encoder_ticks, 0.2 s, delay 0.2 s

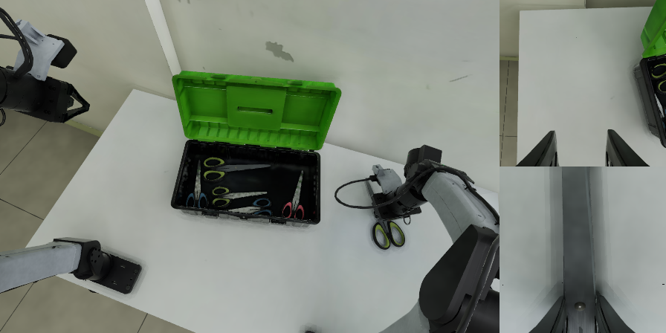R joints -5 117 79 -52 1 -33, 366 -342 13, -1 -1 -100, 47 -88 0, 20. L joints 12 75 97 -83 5 12, 270 355 319, 50 2 -87, 0 -100 -2, 32. Camera 78 -60 718, 40 13 -91, 32 -95 0
1993,3383,2944,1453,2055,1677,20,2189,2899,3155,1103,2109,2180,32

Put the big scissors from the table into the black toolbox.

2009,3328,2996,1359,2046,1665,0,2189,2899,3155,1103,2109,2180,31
